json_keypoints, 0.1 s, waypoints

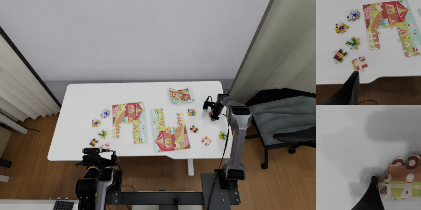R 418 -334 14, 0 0 -100, 93 -36 0, 65. L 88 317 273, 72 4 -70, 2 -100 -3, 100. Camera -142 33 1144, 50 2 -87, -1 -100 -2
{"right": {"points": [417.5, -333.9, 134.2, 378.1, -318.6, 14.1, 457.4, -349.6, 14.3]}, "left": {"points": [2.0, 312.4, 356.6, 89.0, 256.7, 271.0, 86.8, 376.4, 274.8]}}

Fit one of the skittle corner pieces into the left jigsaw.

{"right": {"points": [416.9, -333.9, 134.2, 379.3, -319.2, 14.1, 455.1, -348.9, 14.4]}}
